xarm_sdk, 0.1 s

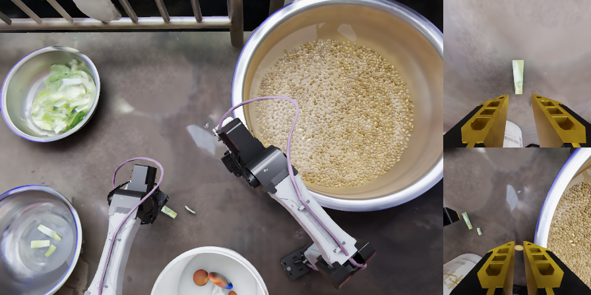R 353 -240 248, 40 8 -91, 14 -99 -2, 12. L 359 46 76, 0 -1 -100, 50 -87 1, 35. Camera 192 -170 1083, 23 -5 -97, -47 -88 -7
right.set_servo_cartesian([353.3, -240.1, 247.7, -178.7, -24.0, 7.8])
right.set_gripper_position(109)
left.set_servo_cartesian([358.8, 46.1, 76.3, 179.6, 0.2, 30.1])
left.set_gripper_position(312)

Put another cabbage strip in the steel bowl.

right.set_servo_cartesian([353.2, -240.3, 247.3, -178.7, -24.0, 7.8])
right.set_gripper_position(69)
left.set_servo_cartesian([357.2, 47.0, 74.5, 180.1, 0.4, 30.0])
left.set_gripper_position(309)
